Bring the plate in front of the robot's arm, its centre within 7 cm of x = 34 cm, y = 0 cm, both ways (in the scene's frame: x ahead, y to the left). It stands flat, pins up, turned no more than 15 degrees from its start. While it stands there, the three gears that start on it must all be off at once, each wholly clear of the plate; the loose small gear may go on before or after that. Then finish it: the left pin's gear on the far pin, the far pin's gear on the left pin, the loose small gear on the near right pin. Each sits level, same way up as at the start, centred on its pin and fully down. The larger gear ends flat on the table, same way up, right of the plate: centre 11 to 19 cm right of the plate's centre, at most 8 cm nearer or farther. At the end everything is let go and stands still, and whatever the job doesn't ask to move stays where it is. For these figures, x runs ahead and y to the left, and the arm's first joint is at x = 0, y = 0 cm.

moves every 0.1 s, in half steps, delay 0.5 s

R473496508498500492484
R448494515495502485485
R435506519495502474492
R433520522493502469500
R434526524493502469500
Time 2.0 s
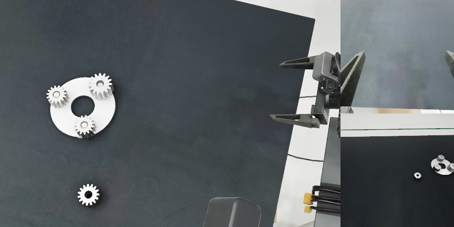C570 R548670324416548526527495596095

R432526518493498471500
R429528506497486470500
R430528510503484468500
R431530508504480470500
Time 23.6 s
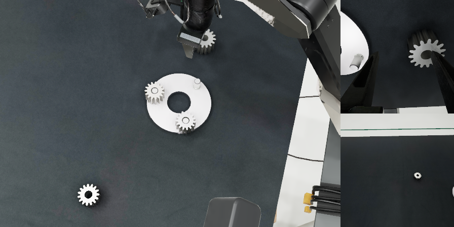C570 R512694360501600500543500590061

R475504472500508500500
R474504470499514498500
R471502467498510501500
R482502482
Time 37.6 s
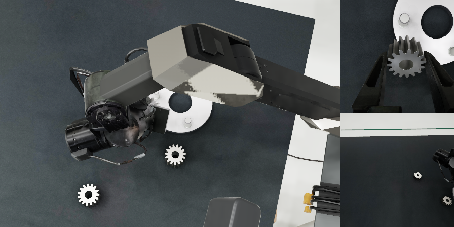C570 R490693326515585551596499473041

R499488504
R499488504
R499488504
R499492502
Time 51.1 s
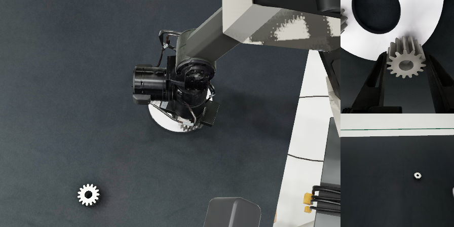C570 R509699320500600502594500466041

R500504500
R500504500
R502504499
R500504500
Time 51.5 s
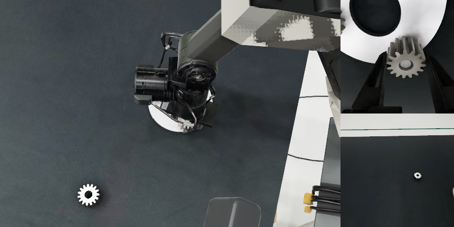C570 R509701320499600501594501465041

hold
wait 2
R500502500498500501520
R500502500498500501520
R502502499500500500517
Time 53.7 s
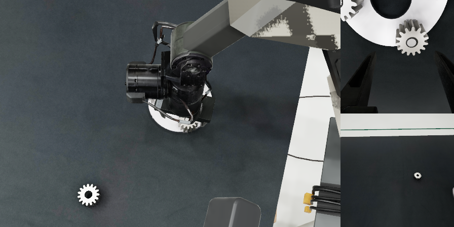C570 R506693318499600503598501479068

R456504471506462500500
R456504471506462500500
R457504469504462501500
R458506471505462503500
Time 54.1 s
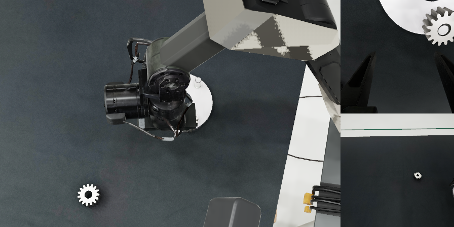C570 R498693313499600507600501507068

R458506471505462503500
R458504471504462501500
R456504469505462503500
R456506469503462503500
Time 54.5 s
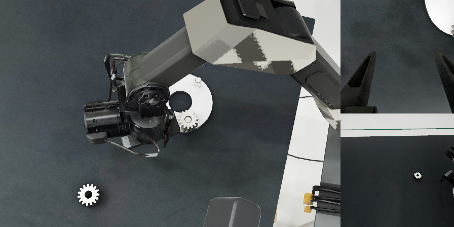C570 R488693307495599510593501537068

R457506469503462503500
R458504471503464503500
R458504471503464503500
R458504471504462505500
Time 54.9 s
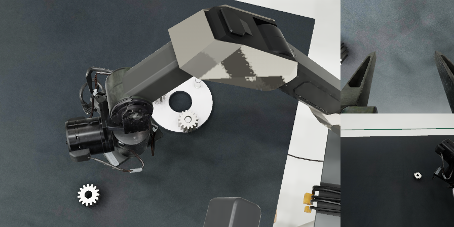C570 R481693303491599512581501559068

R460508472504466505500
R468508476503472503500
R475510480502478501500
R486508487501488502500
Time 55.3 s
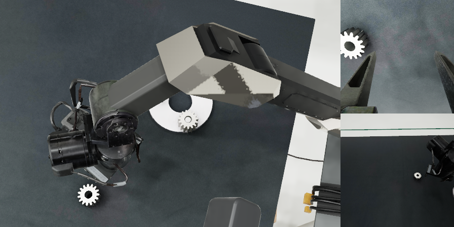C570 R472692297485598511561501579068

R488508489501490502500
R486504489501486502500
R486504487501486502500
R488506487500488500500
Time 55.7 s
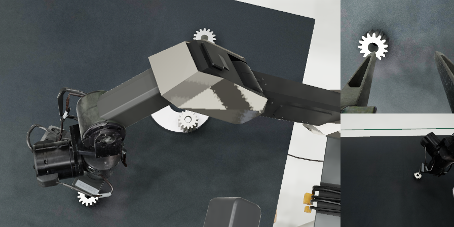C570 R465693293480598509542501591068

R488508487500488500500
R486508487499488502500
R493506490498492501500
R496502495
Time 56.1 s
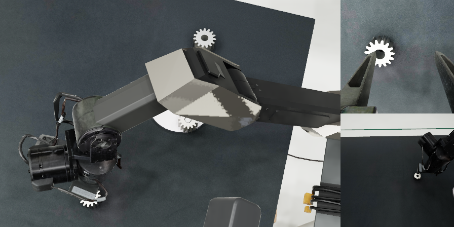C570 R462694291478597508533500594068

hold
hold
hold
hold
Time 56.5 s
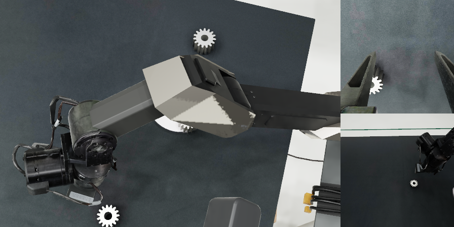C570 R460695289476597506526500597068

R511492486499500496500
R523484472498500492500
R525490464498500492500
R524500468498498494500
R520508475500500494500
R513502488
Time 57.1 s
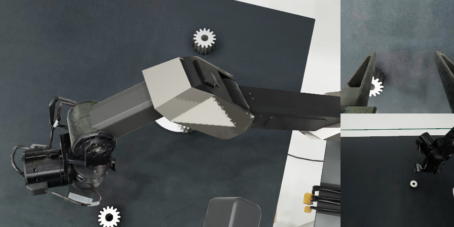C570 R460695289477597506525500597068

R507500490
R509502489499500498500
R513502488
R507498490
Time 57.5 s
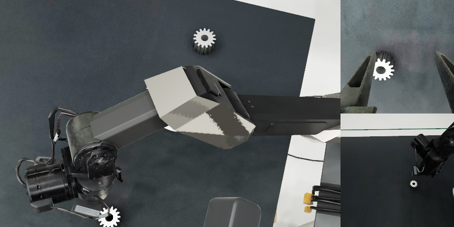C570 R465694283483598504524500597068

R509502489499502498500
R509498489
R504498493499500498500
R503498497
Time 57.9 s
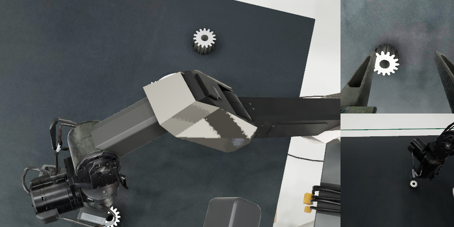C570 R468695280485599504524500597068

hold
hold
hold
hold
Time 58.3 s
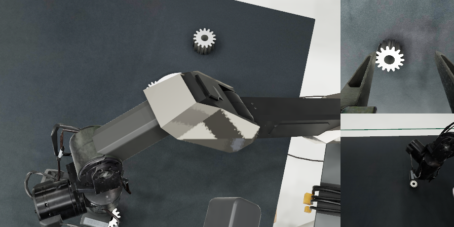C570 R469695278486599504524500597068

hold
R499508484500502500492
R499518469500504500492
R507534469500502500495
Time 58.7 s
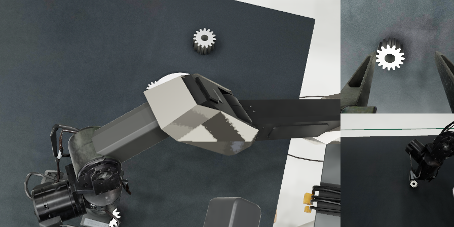C570 R469695278486599504524500597068

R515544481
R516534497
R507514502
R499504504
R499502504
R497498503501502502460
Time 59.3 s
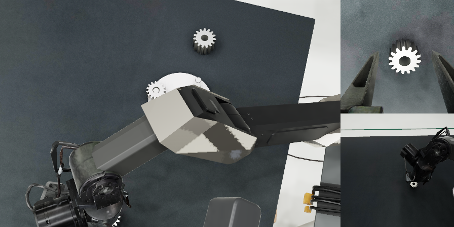C570 R470700273486599503526501597061

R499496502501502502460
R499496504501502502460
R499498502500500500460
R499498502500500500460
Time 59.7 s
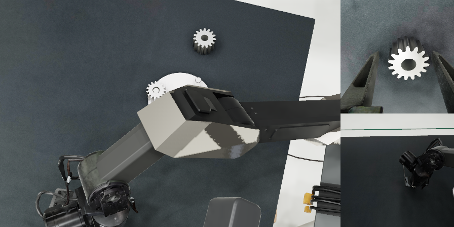C570 R472704272487599503526500597061

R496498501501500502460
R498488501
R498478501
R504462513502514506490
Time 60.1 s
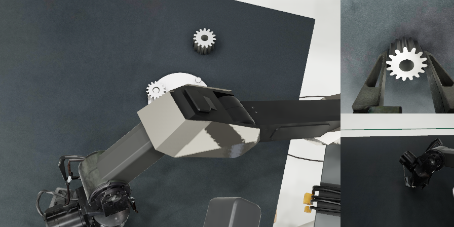C570 R472704272487599504526500597041

R511450522501526510490
R517440528503532512490
R513434531505536515490
R516442533505534515490
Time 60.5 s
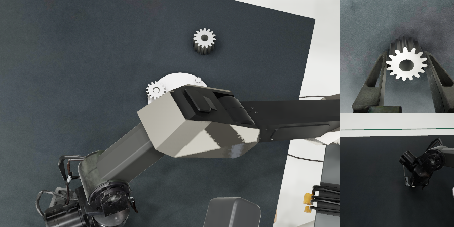C570 R472703273487599504526499597041

R521450537506534513490
R525460543508536512490
R528468544508534512490
R531480547507534510490
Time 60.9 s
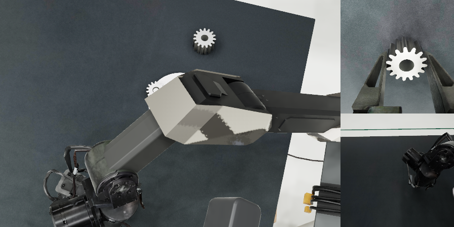C570 R475695278483598511548499588041

R531486549509536510490
R530488552511536509490
R530490552510534507490
R530492552510536507490
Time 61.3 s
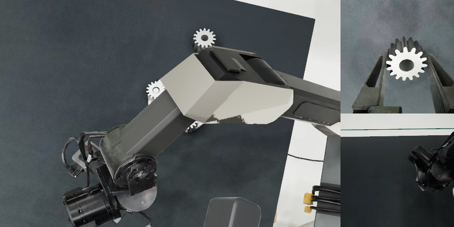C570 R479690284480596519567499574041

R530492552512536507490
R532494551514534504490
R532494551514534504490
R532494551513536502490
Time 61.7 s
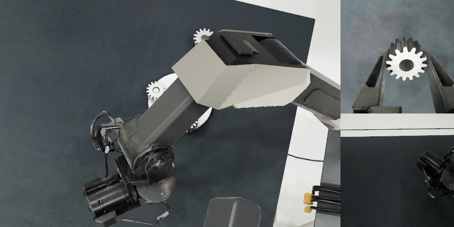C570 R486688293481593530584500555041

R532494551513536502490
R530496552515534500490
R532496551515534500490
R532498551514536498490
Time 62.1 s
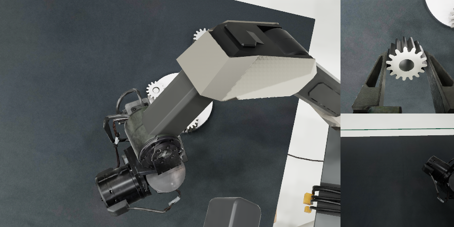C570 R492688303486590542595501530041

R532498551513536496490
R531502549513534496490
R531506549513534496490
R529510548513534494490
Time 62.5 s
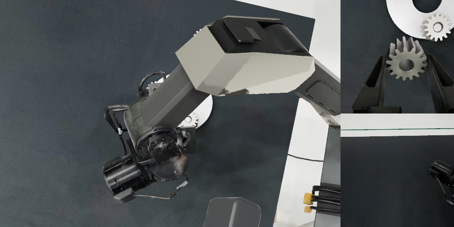C570 R499687313499585552600501500041

R525510543510530493490
R517510530508522493490
R514508525505512494490
R511508522501504498490
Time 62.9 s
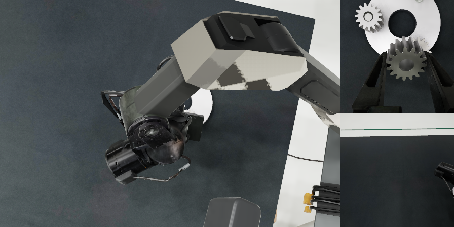C570 R504687322512581557597501477041

R511506522501502498490
R511500517
R509500516502502499490
R509500516
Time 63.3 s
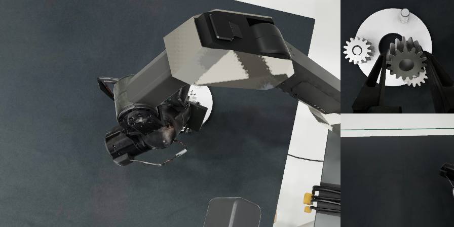C570 R509689329526577558591501459041

R509500516502502499490
R508500514
R505498509
R502496506
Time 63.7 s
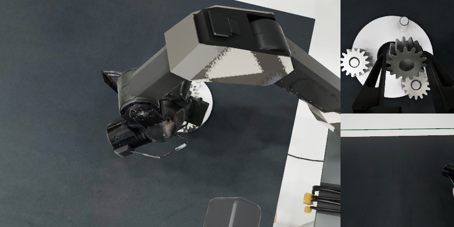C570 R510691332528576558590500457041

R501496504
R501496504
R501496502
R501496502
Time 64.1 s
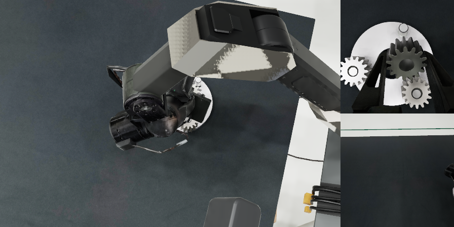C570 R511692334528576558590500456041

R501496502
hold
hold
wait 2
R509512516
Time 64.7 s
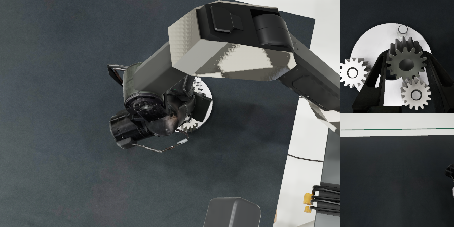C570 R512692335529576558590500456041

R518522532502502499490
R522520533
R518512524
R511508517
R508506514
R505506511
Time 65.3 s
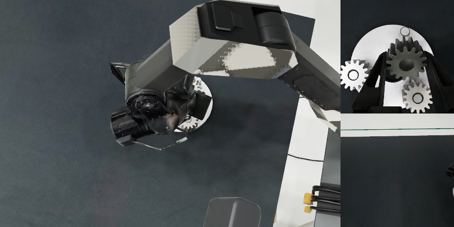C570 R512693337528576559590500457041

R505506511
R507506508485500506490
R509508510472502512490
R509504510468504518490
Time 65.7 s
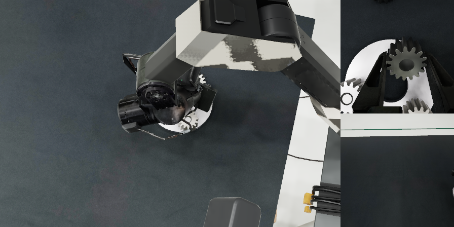C570 R515696342529575559590500456041

R507504510468504518490
R507506508470504517490
R506508507470504517490
R505512503469504515490
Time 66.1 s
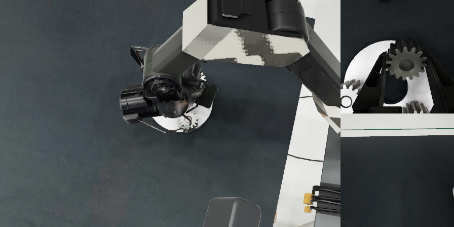C570 R515697342524583550591499458041

R504514501469504515490
R504516501480502510490
R502514501493502504490
R502516499
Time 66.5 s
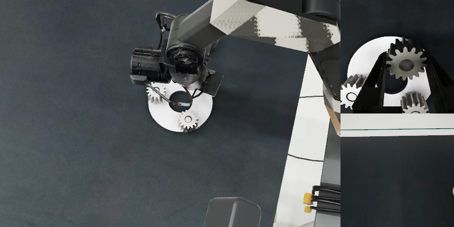C570 R515698343513595528591500457041

R502518499
R502514499
R502510499
R502508499
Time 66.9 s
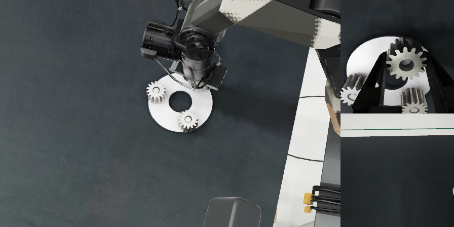C570 R515700343506599514590501457041

R502506499
R502506499
R502506499
R502504499
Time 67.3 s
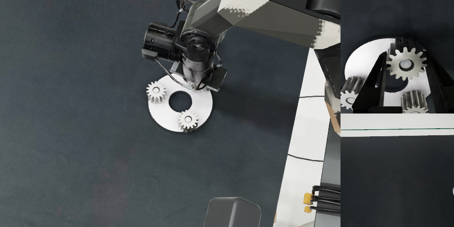C570 R515702343506599514590501456041

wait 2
R500502500498500501520
R500502500498500501520
R502502499498500501516
hold
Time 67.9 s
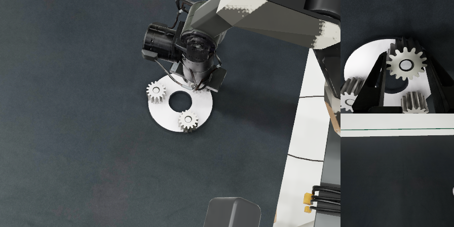C570 R515702343506599514590501456041

hold
hold
hold
R499488498
R499478498
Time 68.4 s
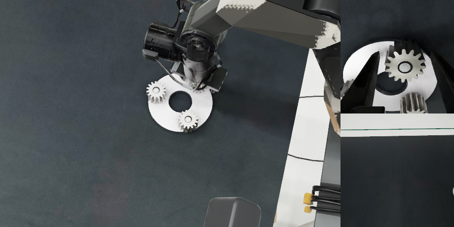C570 R516702343506599513590500456059

R498458501
R495444504
R493430504503500503535
R495424504503500503535
R495420504503500503521
R495420504
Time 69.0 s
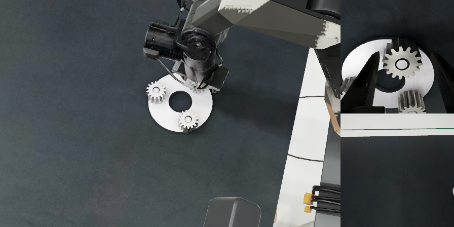C570 R517700342507599512590499456059

R495448504
R495478506
R501494502
hold
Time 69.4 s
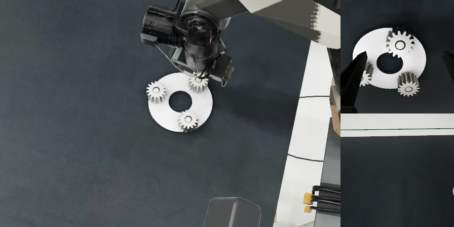C570 R516688342507599512590498456091

hold
hold
hold
hold
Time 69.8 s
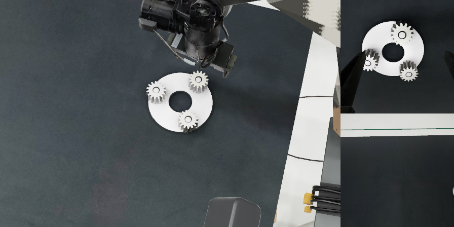C570 R516680343506599513590501456093

hold
hold
hold
hold
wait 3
